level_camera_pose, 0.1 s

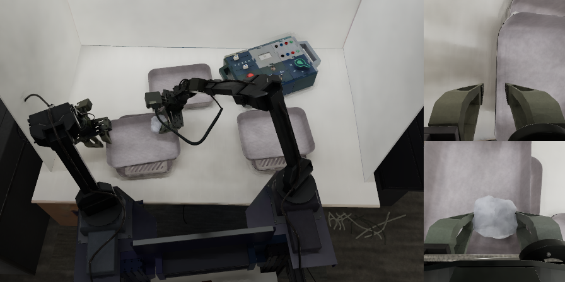R -188 1133 729, -55 82 -13, -26 -1 97, 54. L -375 1146 659, 31 95 6, 93 -32 19, 29. Camera 1233, 0 86 50, 100 0 0
R453783432445582487474499597054 L406787415531595506593468519029

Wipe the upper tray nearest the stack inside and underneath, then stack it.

R456790432446583486475501597030 L408791415532595505593468517030
